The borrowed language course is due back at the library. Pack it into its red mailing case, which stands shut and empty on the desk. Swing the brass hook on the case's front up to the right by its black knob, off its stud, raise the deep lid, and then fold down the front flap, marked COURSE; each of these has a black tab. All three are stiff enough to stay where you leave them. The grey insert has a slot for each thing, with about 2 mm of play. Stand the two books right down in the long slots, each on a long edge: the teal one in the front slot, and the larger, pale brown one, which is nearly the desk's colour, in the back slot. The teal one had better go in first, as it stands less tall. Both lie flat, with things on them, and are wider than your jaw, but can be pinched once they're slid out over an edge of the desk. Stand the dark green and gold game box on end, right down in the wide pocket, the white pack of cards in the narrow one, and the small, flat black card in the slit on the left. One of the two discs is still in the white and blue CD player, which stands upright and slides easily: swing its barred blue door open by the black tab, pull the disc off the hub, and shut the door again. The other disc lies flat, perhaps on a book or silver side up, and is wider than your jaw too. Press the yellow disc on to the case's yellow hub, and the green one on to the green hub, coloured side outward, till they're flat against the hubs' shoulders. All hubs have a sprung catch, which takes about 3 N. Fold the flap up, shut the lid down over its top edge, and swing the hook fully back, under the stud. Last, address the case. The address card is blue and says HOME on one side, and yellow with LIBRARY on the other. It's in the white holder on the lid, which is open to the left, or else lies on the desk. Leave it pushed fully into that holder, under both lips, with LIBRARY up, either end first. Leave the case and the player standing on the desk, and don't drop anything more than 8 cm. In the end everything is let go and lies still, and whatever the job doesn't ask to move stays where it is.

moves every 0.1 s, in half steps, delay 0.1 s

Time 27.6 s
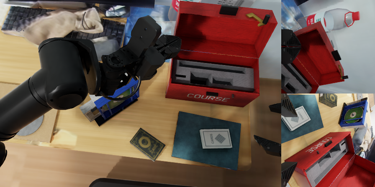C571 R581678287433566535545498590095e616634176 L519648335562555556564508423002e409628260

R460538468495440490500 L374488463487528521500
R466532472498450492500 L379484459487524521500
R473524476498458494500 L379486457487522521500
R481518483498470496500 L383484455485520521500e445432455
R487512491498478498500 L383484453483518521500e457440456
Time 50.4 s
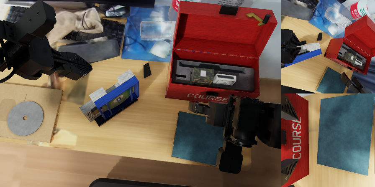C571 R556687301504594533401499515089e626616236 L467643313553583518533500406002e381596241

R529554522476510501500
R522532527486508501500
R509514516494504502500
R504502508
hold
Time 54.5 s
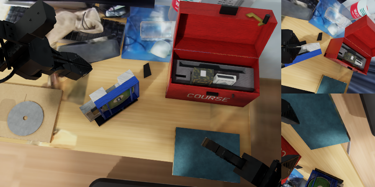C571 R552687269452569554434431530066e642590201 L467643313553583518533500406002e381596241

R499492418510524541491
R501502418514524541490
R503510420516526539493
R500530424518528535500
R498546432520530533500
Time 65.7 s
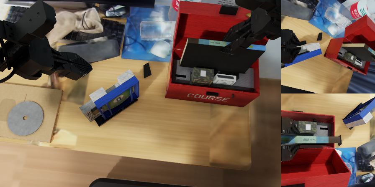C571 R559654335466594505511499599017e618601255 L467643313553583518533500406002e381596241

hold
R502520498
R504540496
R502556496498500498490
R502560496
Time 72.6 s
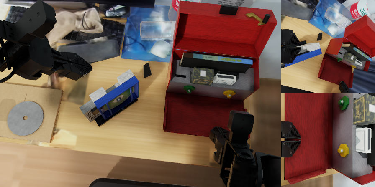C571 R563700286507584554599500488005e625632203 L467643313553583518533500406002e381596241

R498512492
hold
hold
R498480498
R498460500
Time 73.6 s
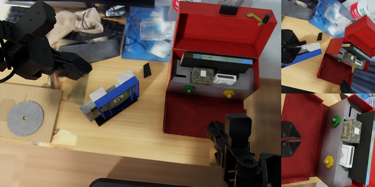C571 R555689291493576565599495516007e629626205 L467643313553583518533500406002e381596241

R454472535529442488507e516474503
R452472533527442486510
R456470535527444484507
R454468535525442482511
R456468537525442481508
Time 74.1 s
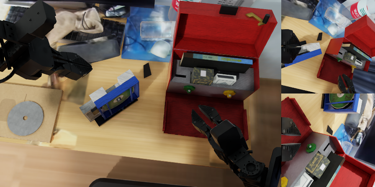C571 R541681300462560570574474562020e633620208 L467643313553583518533500406002e381596241

R456464539525444481511
R454464539525444479508
R452462541525444477511
R450462541525446475508
R450462541524446473510
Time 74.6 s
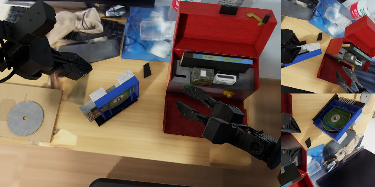C571 R528672308439557556525447581035e632618218 L467643313553583518533500406002e381596241

R450464539524446471507e475516558
R452466543524450469510e468516566
R453468545524450467507
R455474547524450465507
R457480551524454463500
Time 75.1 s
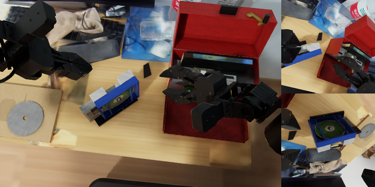C571 R515666316435567536467433567047e624619236 L467643313553583518533500406002e381596241

R463492550524456459500
R465500552525456456500
R471512554523458455500
R475520552523460453500
R481530551523460453500
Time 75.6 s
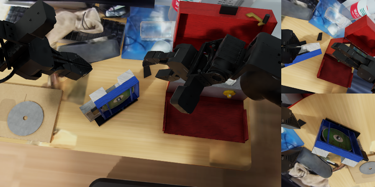C571 R507669328454584529421446530049e607614257 L467643313553583518533500406002e381596241

R485538549521460451500
R493550545521462449500e407472556
R496558540521462451500e405476546
R500564528515466457500
R505560524512470461500
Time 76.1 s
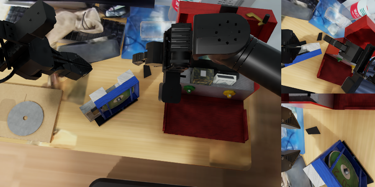C571 R505683338482592534402484491049e586607271 L467643313553583518533500406002e381596241

R505546518508480471500
R503532512507486482500
R502516506504494492500
R502504502
hold
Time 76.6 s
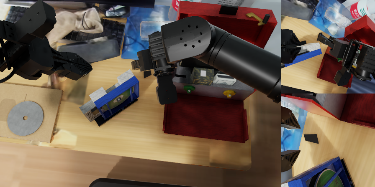C571 R506690340492593536402500479049e576605274 L467643313553583518533500406002e381596241

hold
R502516504
R504532506
R504556506500500498493
R502568508500500498493
R498560506500500498493
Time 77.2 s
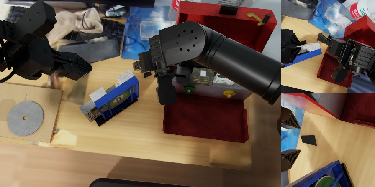C571 R506699342492592537402500479044e573607273 L467643313553583518533500406002e381596241

R500548506
R498536504
R498530502500498500500
R498516500
R500506498
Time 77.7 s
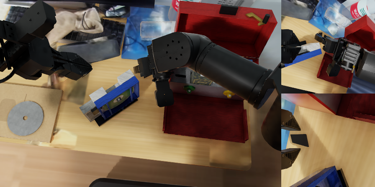C571 R506707344492592537402501478041e568610273 L467643313553583518533500406002e381596241

hold
hold
R500508498
R500512500
R500514500
R500514500
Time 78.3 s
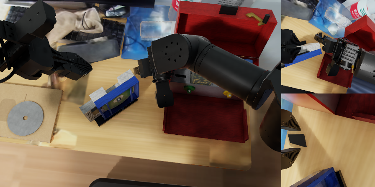C571 R506709344492592537402500478041e567610273 L467643313553583518533500406002e381596241

R500514498
R500500500
R500500500
hold
hold
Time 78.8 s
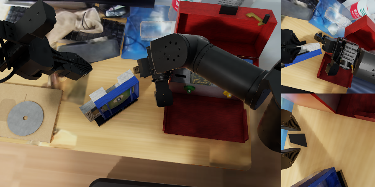C571 R505708344492592537402501478041e566610273 L467643313553583518533500406002e381596241

hold
hold
R502498498500500500495
R504498496500502502495
R504498498500502502492
R502500500500500500492
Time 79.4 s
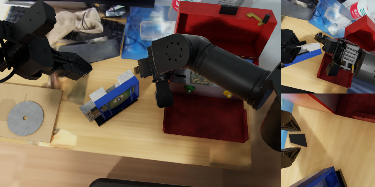C571 R506708344492592537402500479036e568610273 L467643313553583518533500406002e381596241

R498502498500500500492
R498502498500500500492
R498502500500500500492
R500502500500500500492
R500502500500500500492
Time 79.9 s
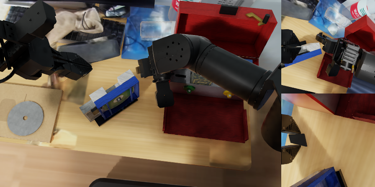C571 R506708344492592537402500479026e568610273 L467643313553583518533500406002e381596241

R500502500500500500495
R500502500500500500495
R500478500500500500506
R500454500
R496432496498502508500
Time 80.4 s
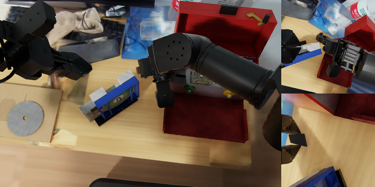C571 R506704343492593537402500479026e573610272 L467643313553583518533500406002e381596241

R495422490499506516500
R496412474496514534500
R494406460493522552500
R513410447491526559500
R522412437492526561500
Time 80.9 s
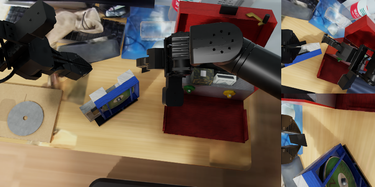C571 R505681335466587536406466494026e596610264 L467643313553583518533500406002e381596241

R540420432492528561500
R554428429491530559500e625532374
R566442424491532557500e614520357
R572448422491532557500
R581456417491534555500
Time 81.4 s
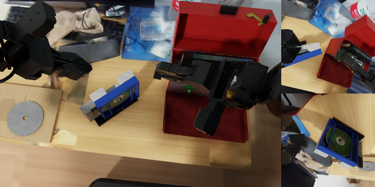C571 R518661318434560545441421519026e626611235 L467643313553583518533500406002e381596241

R585460419489538553500
R583468417487538551500
R583472419487538549500
R578480425485540545500
R572486430483544543500
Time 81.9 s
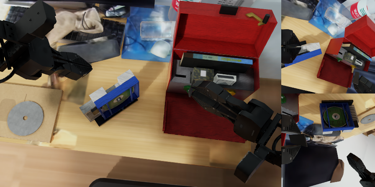C571 R539648300432529567497407538026e641594207 L467643313553583518533500406002e381596241

R557490445482544541500
R544498457482540541500
R525504482485540543500
R512514501482540541500
R491518519483540545500
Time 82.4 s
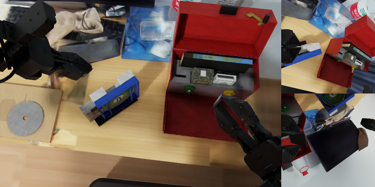C571 R550646294454517587549423540026e641591202 L467643313553583518533500406002e381596241

R482522533485542549500
R469526546485540551500
R463532556483540549500
R458530567483542547500e416656533
R452528573481542547500e393654528
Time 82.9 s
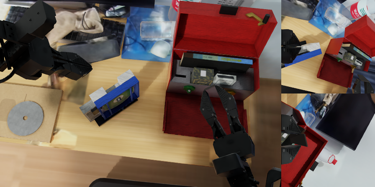C571 R544653307485518597589459522026e629622212 L467643313553583518533500406002e381596241

R454530573479542547500
R452526573479542545500
R458526563480536537500
R463522554484530531500
R478542533489518519500e422540497
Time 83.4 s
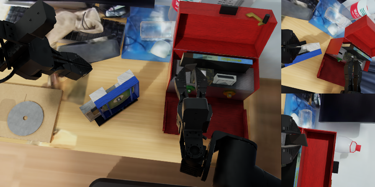C571 R534662324509536593600496492026e603648219 L467643313553583518533500406002e381596241

R487558519497508510500e453528477
R500566502496504504500
R500554496
R498528496
R498510498
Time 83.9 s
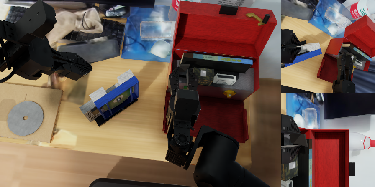C571 R533673326511538592599500489026e594653217 L467643313553583518533500406002e381596241

hold
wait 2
R500504498
R500510496
R502514494500500502500
R502516494
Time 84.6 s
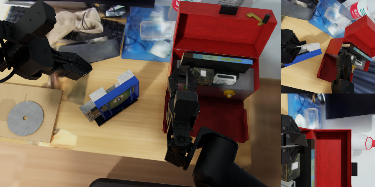C571 R532674326510537592599501489026e594653216 L467643313553583518533500406002e381596241

R504516494498500502500
R502514494
R502514498
R502514500
R502514502
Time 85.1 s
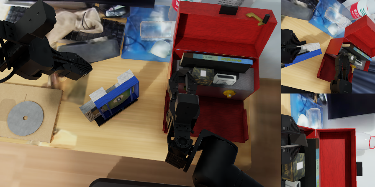C571 R533677325510538592599502489026e594653214 L467643313553583518533500406002e381596241

R500516502500500502500
R500510500
R500506498
hold
hold
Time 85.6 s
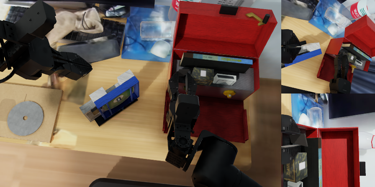C571 R533679326509538592599503489026e594654214 L467643313553583518533500406002e380594239

hold
R498508498 L484512499498494500500
R498514498 L468526496496488502500
R500510498500500500514 L437548492496478504500
R500504498500500500506 L419562489494470504500
R497480486 L403578480492462504500
R494460474 L400584476494456502500
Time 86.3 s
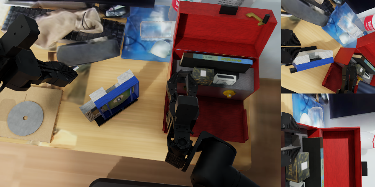C571 R533679324510538592599503488032e596653213 L452655312547584528553498415002e377583228

R494454466498486498500 L394586468494454502496
R494460462498474494500 L400584462494452502500
R496468462495458490500 L399582460496450502500
R494478458493442486500e608430490 L403580458498450500500e508462471
R504474460493438482500e614410493 L403578454498448500500e507474482
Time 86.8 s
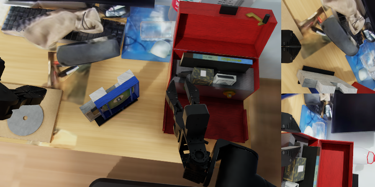C571 R529671314482542589598498520032e611642212 L425674306529584545585499448000e377569215

R505476454491438483500 L403578450498446500500
R507468455491436481500 L417568457500454500500
R511470455491436479500 L428558462500460502500
R515462455491438481500 L448540473500470502500
R517462451489440481500 L467530478498482500500
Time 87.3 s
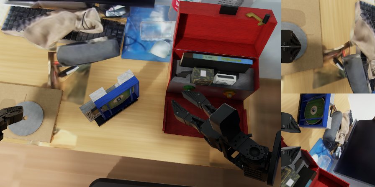C571 R528666299442557558567492574032e633617214 L405689297508584554599500485000e378568212

R519458449489444481500 L483514489498492500500
R521456449487446483500 L494506494
R519456451487450485500
R522458459489458485500e501484516
R514466469493470488500
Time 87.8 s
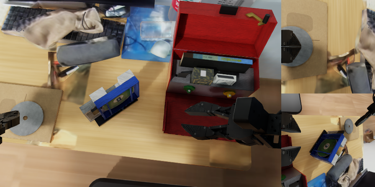C571 R531657282433573515521499598032e639602216 L403691296507584554599500488000e377568212

R507472482498480494500
R503488490498488496500
R502496502
hold
hold
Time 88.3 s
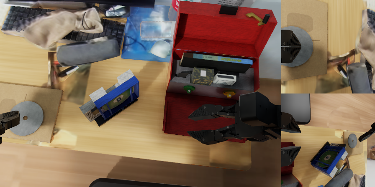C571 R532653280434575508511500599032e638602219 L403691296507584554599500488000e377569213

hold
L500518504
L500534508
L501546512
L499552514
L498542508
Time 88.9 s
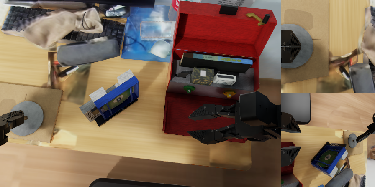C571 R532653280434575508511500599032e638602219 L403699299507584554599500488000e376575216

L496530502
L496514500
L498506500
hold
hold
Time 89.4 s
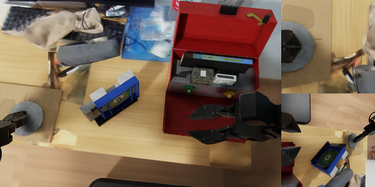C571 R532653280434575508511500599032e638602219 L403703299507584553599500488000e376579218

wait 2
L500504500
L500506500
L500506498
L498506498
L498506498
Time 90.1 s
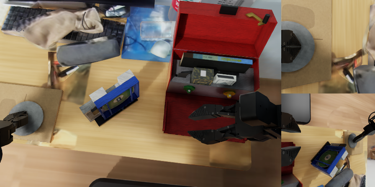C571 R532653280434575508511500599032e638602219 L403704299507584554599500488000e375580219

L500508498
L500500500
L500500500
hold
hold
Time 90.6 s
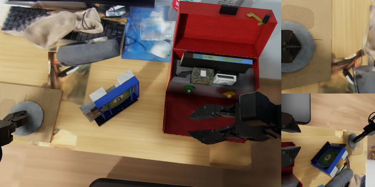C571 R532653280434575508511500599032e638602219 L403704300506584554599500488000e375580218

hold
L499502480
L496504460
L493506444
L494506440
L497504446498500498500
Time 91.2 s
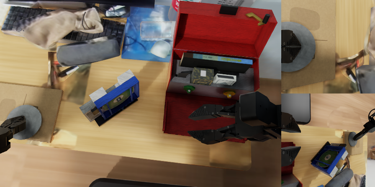C571 R532653280434575508511500599032e638602219 L402703292506583555599500488000e376578217

L497502454500500498500
L498502472
L501504486
L502502494
L502502494
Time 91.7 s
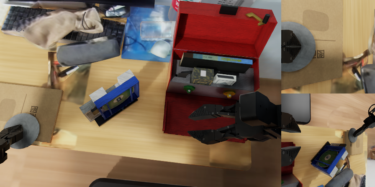C571 R532653280434575508511500599032e638602219 L401703287507583555599500488000e376575215

L502502494
L502502494
L502502494
L502502494
L500502496
L500502496
L500502496
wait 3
L500480498
L502460498
L518456499505512514514
L540466496508526526507
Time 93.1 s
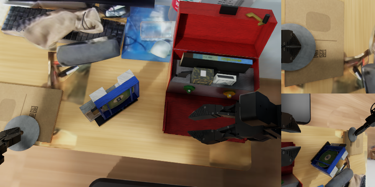C571 R532653280434575508511500599032e638602219 L402698285505584554599505484002e377572214

L561480480510538533508
L569486474514546539500
L576498463518546537510
L574502462522546537508
L563518450528544534512
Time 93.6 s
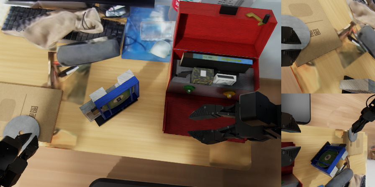C571 R532653280434575508511500599032e638602219 L418696276499575566576543451015e377576217

L555526451534544532509
L531550444538536532512
L515558451544532531508
L487562455544524537505
L464556466548516539500
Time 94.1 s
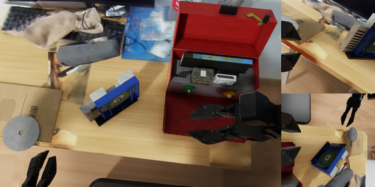C571 R532653280434575508511500599032e638602219 L426706265505545589539581457029e377599221

L451536481542508538500
L439518492534502536500
L444500505528498526500e507528446
L446492507523494521500
L442482509523494521500
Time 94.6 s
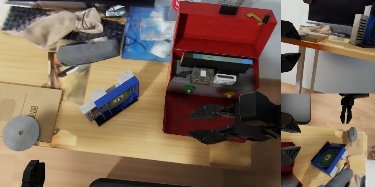C571 R532653280434575508511500599032e638602219 L414710262500517599513598483029e381617214

L441474514525492521500
L443476513523492517500
L451478511519494515500
L471484510513496509500
L486492509506498502500
